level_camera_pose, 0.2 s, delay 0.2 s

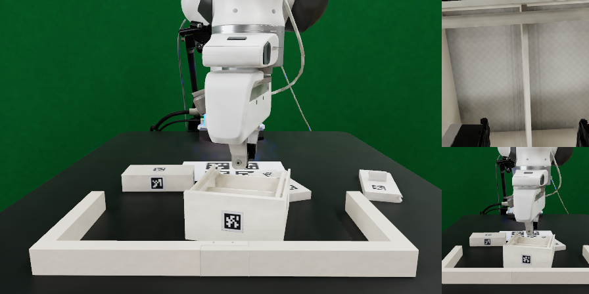R 31 118 464, 0 100 2, 28 -2 96, 41. Camera 214, 0 23 97, 100 0 0
R508529366500600502528498596041

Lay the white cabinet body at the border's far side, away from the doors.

R507530366500600500524500597040
